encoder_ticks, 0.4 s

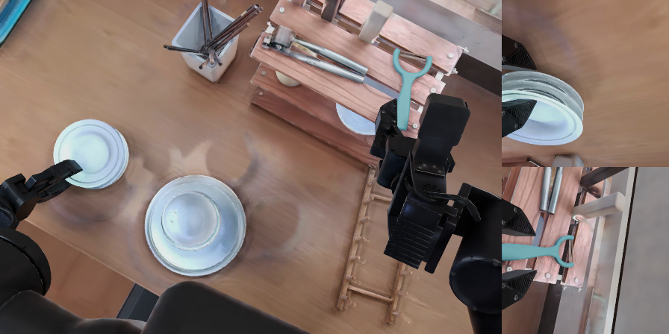R joints -28 -33 32 -126 -95 58 -71, 469 -70 391, 68 19 -70, 27 -96 0, 42. L joints 38 18 32 -77 84 45 -13, 148 424 47, 66 -22 -72, 69 -22 69, 36. Camera 164 22 1275, 14 8 -99, 49 -87 0
1732,1675,2413,620,966,2713,1245,42,2477,2249,2417,1173,3002,2555,1896,36

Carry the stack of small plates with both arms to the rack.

1733,1675,2413,620,966,2713,1245,42,2533,2241,2447,1083,3071,2572,1947,0
